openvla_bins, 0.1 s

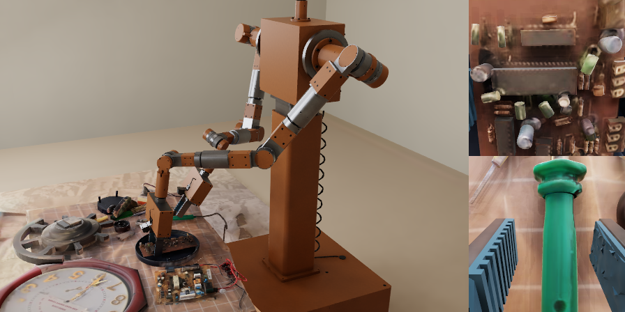R -200 200 1969, -56 82 13, -27 -33 91, 37. L -258 295 1758, -14 95 29, -37 -32 87, 71. Base. Camera 908, 0 -94 -34

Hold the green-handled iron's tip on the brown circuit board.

127 129 129 128 128 128 107 128 128 128 128 128 128 169 128 128 128
